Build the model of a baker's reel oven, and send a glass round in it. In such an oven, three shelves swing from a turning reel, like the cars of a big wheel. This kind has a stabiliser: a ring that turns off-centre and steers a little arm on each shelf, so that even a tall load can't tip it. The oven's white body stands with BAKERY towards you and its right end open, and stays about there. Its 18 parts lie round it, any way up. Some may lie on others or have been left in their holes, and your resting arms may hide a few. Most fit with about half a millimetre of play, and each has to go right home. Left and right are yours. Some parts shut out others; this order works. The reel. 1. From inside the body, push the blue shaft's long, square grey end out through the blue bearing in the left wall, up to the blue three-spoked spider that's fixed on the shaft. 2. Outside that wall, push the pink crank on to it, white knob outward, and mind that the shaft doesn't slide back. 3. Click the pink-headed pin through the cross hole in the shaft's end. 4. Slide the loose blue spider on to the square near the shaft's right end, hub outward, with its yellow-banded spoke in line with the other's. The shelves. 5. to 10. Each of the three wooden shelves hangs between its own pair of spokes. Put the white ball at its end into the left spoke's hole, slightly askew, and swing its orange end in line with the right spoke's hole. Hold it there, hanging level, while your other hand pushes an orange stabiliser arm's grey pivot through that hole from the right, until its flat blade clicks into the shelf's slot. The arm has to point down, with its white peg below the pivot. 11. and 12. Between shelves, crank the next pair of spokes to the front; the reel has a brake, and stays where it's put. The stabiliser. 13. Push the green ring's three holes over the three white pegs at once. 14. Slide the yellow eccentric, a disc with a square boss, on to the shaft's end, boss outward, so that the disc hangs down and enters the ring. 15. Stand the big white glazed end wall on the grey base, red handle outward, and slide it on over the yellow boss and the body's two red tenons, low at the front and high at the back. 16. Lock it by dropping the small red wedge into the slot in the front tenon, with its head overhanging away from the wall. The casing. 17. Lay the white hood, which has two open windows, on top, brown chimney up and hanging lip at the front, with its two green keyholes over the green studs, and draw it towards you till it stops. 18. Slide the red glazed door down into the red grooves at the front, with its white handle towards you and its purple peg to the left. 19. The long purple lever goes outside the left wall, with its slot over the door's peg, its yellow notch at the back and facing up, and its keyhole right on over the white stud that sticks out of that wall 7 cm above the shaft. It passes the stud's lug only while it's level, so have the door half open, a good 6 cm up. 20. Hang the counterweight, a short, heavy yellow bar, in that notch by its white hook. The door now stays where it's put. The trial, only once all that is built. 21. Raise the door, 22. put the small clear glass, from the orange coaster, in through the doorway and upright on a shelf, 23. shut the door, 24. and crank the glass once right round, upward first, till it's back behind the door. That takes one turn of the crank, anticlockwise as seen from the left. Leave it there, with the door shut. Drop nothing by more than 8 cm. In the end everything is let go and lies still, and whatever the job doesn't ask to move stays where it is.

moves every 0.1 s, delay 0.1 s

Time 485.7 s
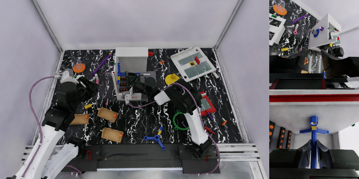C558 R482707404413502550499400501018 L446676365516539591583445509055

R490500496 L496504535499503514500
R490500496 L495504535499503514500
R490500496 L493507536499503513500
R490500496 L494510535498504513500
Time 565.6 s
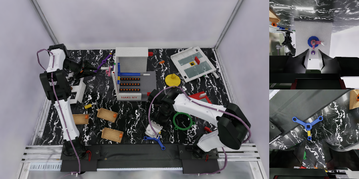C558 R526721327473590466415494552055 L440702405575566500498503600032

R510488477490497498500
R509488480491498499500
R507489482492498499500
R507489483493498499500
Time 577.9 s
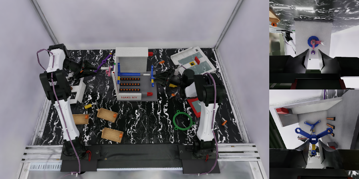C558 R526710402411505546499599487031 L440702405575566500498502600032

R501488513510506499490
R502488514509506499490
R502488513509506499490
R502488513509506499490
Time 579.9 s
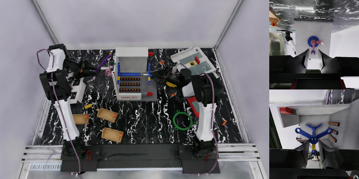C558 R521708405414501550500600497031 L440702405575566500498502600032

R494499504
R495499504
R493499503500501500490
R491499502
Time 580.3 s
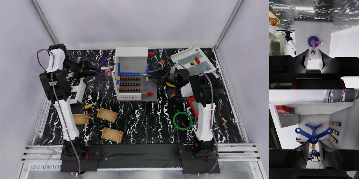C558 R519708404414502551500600497031 L440702405575566500498502600032

R491499503
R494499503
R496500503
R499501503
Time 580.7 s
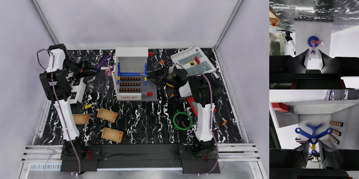C558 R516707404414501551500600498031 L440702405575566500498502600032

R500501503
R500501503
R500501503
R500501503
R500501503
R500502502
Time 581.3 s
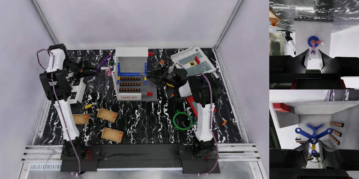C558 R516707405414501551500600499031 L440702405575566500498502600032

R500503501
R500504500
R500503500
R500503500
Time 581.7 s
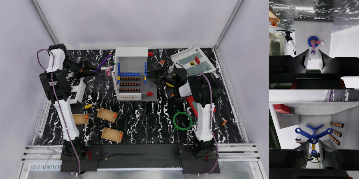C558 R516707405414501551500600498031 L440702405575566500498502600032

R500502499
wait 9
R499501500
R498501501
R497502501
R496502501
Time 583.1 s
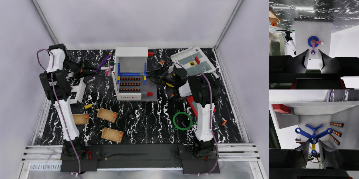C558 R516707405414501551500600498031 L440702405575566500498502600032

R495502502
R495501502
R495501503
R495500503
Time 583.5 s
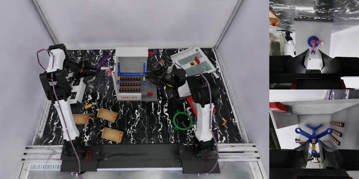C558 R514707405414502551500600497031 L440702405575566500498502600032

R495499503
R494499502
R495499501
R496499501
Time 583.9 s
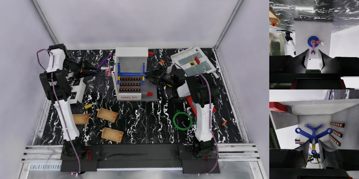C558 R513707405414502552500600497031 L440702405575566500498502600032

R498499501
R498499501
R498499501
R498499501
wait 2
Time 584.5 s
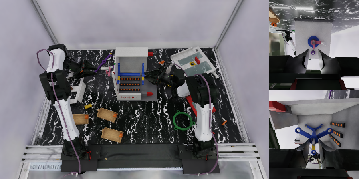C558 R513707405414502552500600497031 L440702405575566500498502600032

R496500498500497501490
R494500495500496501490
R494500495500496501490
R493500494500497501490
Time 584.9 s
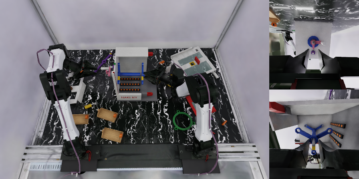C558 R512707405414502551500600497031 L440702405575566500498502600032

R492500493500496501490
R492500493500497501490
R491500494500497501490
R489499494
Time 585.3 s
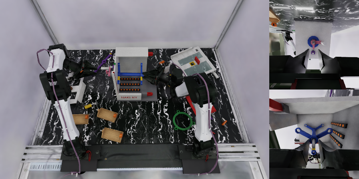C558 R510707405413501550500600498031 L440702405575566500498502600032

R488499494
R490500494
R490500493500497500490
R490500493500497500490
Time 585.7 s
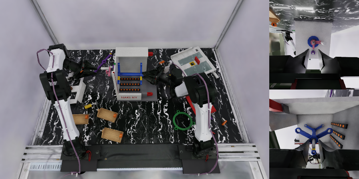C558 R510707405414501551500600498031 L440702405575566500498502600032

R490500493500497500490
R490500493500497500490
R490500492500496500490
R490499493500497500490
R490500493500497500490
R491500493500497500490
R491500493500497500490
R491500493500497500490
R490499493500497500490
R491500493500497500490
R493500495
R495500496500498500490
R498500498500499500490
R500500500500500500490
hold
R499500499500500500524
R499500499500500500524
R499500499500500500522
R504500502
R509500505
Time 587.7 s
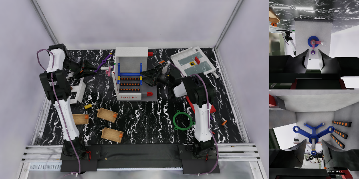C558 R507707403412501548500600498054 L440702405575566500498502600033

R509500505
R508500505
R507500504
R505500503
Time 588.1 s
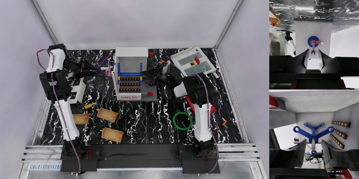C558 R508707404413501549500600498054 L440702405575566500498502600033

R502500501
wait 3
R504498494501498500500
R508496489503497501500
R517498483502496500500
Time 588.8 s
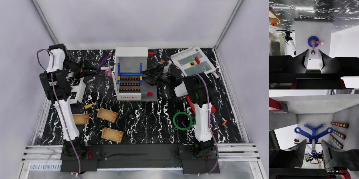C558 R509707405413501550500600498054 L440702405575566500498502600033

R523500476502496499500
R529510475499498495480
R531513477498499491480
R524508482500499491485
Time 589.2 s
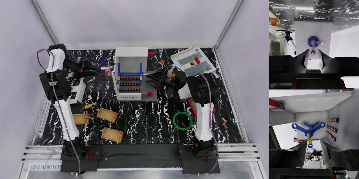C558 R517712401413506549503600493041 L440702405575566500498502600033

R522513486498500486500
R521522486495500482500
R523527484493500477500
R527529483492500475500
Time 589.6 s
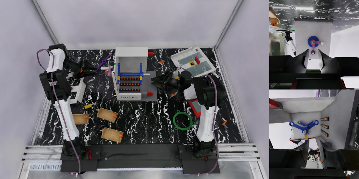C558 R524716399415517551515599492034 L440702405575566500498502600033

R530525478492498473500
R532522473493497473500
R534516467493494473500
R535510465495492474500
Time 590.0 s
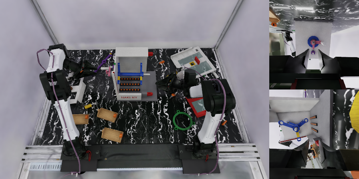C558 R533721395421538549537592488034 L440702405575566500498502600033

R536506464495491475500
R536502465496490476500
R537499470496490477500
R538495475497490479500
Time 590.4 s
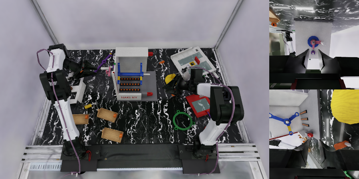C558 R543721388429556543557581489034 L440702405575566500498502600033

R539495483497491482500
R537496488497492484500
R531497490497493487500
R524498490496493490500
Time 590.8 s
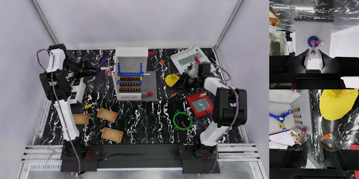C558 R555719387437567540571570493034 L440702405575566500498502600033

R519501490495494492500
R516504490494495494500
R513505491494497495500
R511504491495497496500
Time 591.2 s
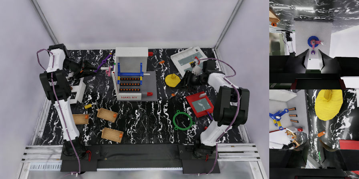C558 R561717387441572537576565497034 L440702405575566500498502600033

R510502493495498497500
R510501494496498497500
R510501495496498498500
R507501494496498498500
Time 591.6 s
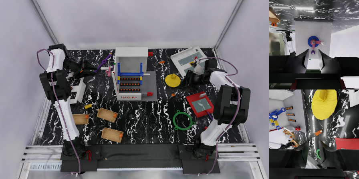C558 R565718387443574535578562497034 L440702405575566500498502600033

R504502494496498499500
R501502494496499499500
R500502494496499500500
R500501494497499500500
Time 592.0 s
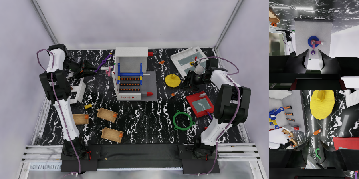C558 R566718387443575534579561497034 L440702405575566500498502600033

R499501495497499500500
R500501495
R500500497
hold
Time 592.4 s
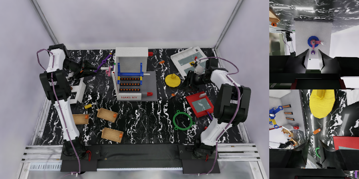C558 R566718386443576532579561497034 L440702405575566500498502600033

hold
hold
hold
R500514506502501500500
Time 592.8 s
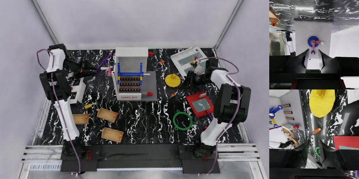C558 R566718385443576531579561496034 L440702405575566500498502600033

R500524510503501501500
R500530512504501501500
R496532508
R493528504501501501500
R491522503
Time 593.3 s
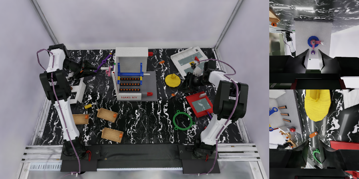C558 R566725388443576532579561497034 L440702405575566500498502600033

R490519503500501501500
R490517500
R490513499
R489512497498500501500
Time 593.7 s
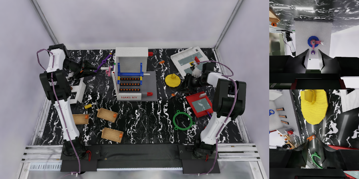C558 R566729390444575533579561497034 L440702405575566500498502600033

R489512496
R487513495
R487514495498499501500
R488513495
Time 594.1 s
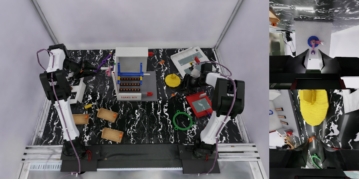C558 R565731390443576533579561496034 L440702405575566500498502600033

R490511495
R492508495
R493506495
R493506494
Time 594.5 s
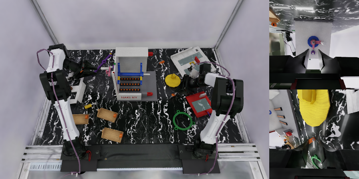C558 R564733390443576532579561497034 L440702405575566500498502600033

R493506494
R494505495
R496502498
hold
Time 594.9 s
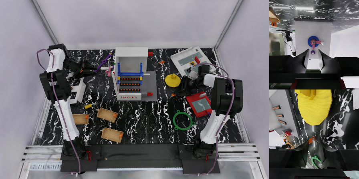C558 R562734388443576531579561496034 L440702405575566500498502600033

hold
hold
hold
hold
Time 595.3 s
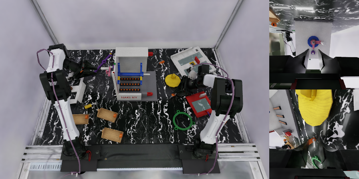C558 R562734389443576531579562496034 L440702405575566500498502600033

R500500499500500500466
R500500499500500500466
R500500499500500500479
R500499500500500500493
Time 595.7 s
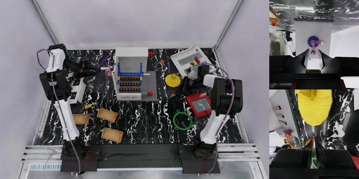C558 R562734389443576531579562495008 L440702405575566500498502600033

R500499500500500500493
R500499500500500500493
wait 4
R499486502498504502493
R498472504496507503493
R493467515499513507493
R489464528503518509493
R483467536507521512493
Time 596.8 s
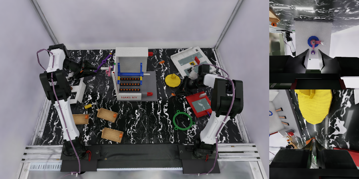C558 R561731389443576532576563487008 L440702405575566500498502600033

R478472539508522514493
R474478530505522517493
R473479525503521519493
R473476521503520520493
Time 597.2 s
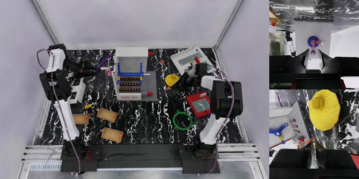C558 R554728395442569544565571474008 L440702405575566500498502600033

R473472519504519521493
R473468517504518522493
R474466515504517523493
R475464513503515523493
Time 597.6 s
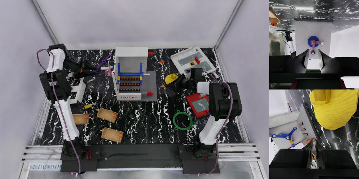C558 R546726396439560551546580461008 L440702405575566500498502600033

R476463511503514524493
R477461508503513524493
R478460505503512525493
R479459501502510525493
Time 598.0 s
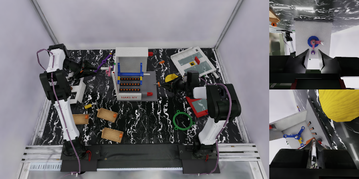C558 R538722395435550557524585453008 L440702405575566500498502600033

R481458500502509525493
R486466499503506519493
R490474498504504512493
R494481499504502507493
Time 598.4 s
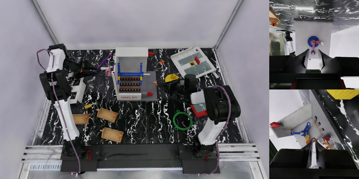C558 R533717392431540560504585447008 L440702405575566500498502600033

R496485498504501504493
R496488498505500503493
R497490498504500502493
R496491497504500501493
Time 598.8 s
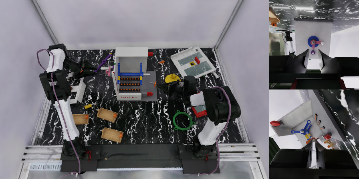C558 R531716390430539560500584446008 L440702405575566500498502600033

R496491498504500501493
R497490500505500501493
R499489503505500501493
R500488505506501501493
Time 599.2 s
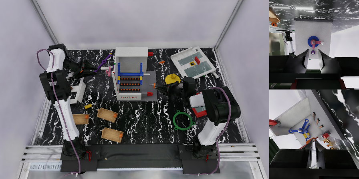C558 R530717388429540558501583444008 L440702405575566500498502600033

R500488505506501501493
R500488505506501501493
R500488504506501501493
R500489504505500501493
R500492503504500501493
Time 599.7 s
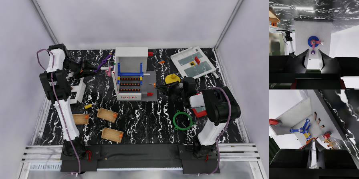C558 R530716389429538560500584446008 L440702405575566500498502600033

R500495502
R500498501
hold
hold
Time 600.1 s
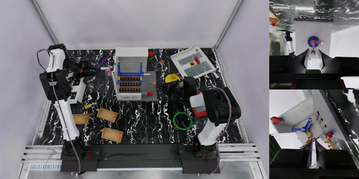C558 R530714389429535561499586449008 L440702405575566500498502600033

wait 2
L502497495507505501500
L505493490513510503500
L507490485519515504500
L508485483524518505500
L511482479527520506500
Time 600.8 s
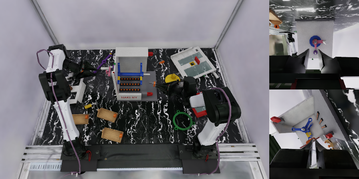C558 R530714389429535561499586449008 L440700402575566501504495600033

L514482474527522507500
L515484471526523507500
L514485471526523507500
L512489470526523507500
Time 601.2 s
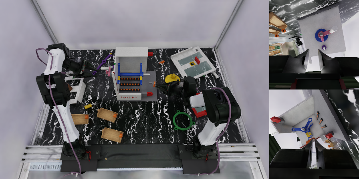C558 R530714389429535561499586449008 L444693394573569503521473594033

L511492470526523507500
L510494469526523507500
L509495470526523507500
L508497470526523508500
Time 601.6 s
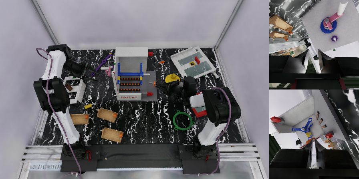C558 R530714389429535561499586449008 L448688384571570504539456580033

L507498471526523508500
L506500472526523508500
L505502472526523508500
L504505473526523507500
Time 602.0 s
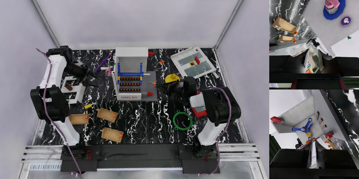C558 R530714389429535561499586449008 L451685373569573506555443561033

L503506473526523507500
L502508475526523508500
L502509476526523508500
L501511477526523508500
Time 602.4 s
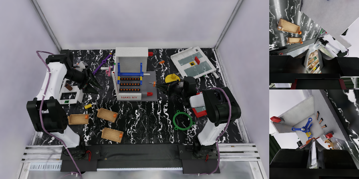C558 R530714389429535561499586449008 L453685363567574508567435536033

L500512478526523508500
L498514480526523508500
L498515481526523508500
L497516483526523508500
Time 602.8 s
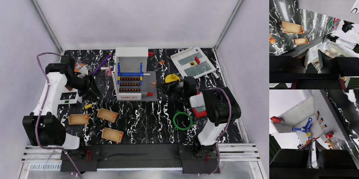C558 R530714389429535561499586449008 L454686353565575511575434508033

L497517484526523509500
L496519487526523509500
L495520489525524510500
L493522493524524510500
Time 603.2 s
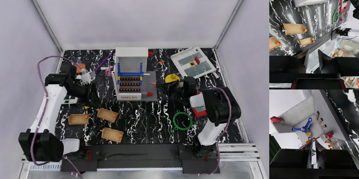C558 R530714389429535561499586449008 L454689344564576513577440479033

L493523497523525511500
L492524501522526512500
L492524504521526513500
L492523509519527513500
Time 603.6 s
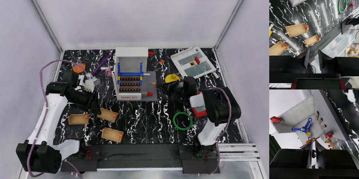C558 R530714389429535561499586449008 L453694339561578513573451453033

L491524512518527514500
L492523516516528514500
L492524517515528514500
L493524518514529513500
